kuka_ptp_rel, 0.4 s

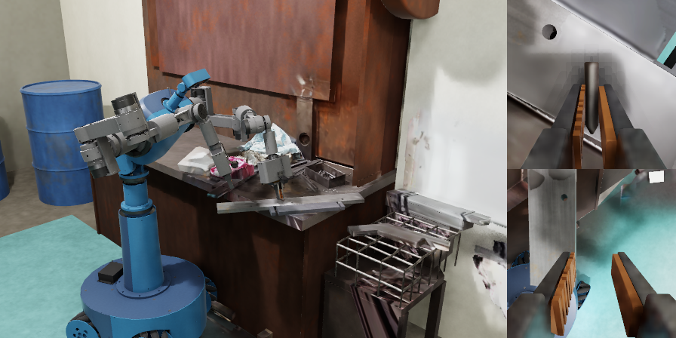R joints 59 71 -104 -88 -80 -124, 359 -116 129, 30 17 -94, 51 -86 1, 21. L joints -44 109 -37 -86 78 -26, 502 42 38, 24 -13 -96, -50 -87 -1, 7. Camera 995 -1614 780, -32 88 -34, 94 34 0

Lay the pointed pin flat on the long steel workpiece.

R: GRIP(21.3)
L: PTP_REL {A1 0.69, A2 2.51, A3 3.93, A4 0.25, A5 -0.50, A6 1.42}
L: GRIP(0.0)
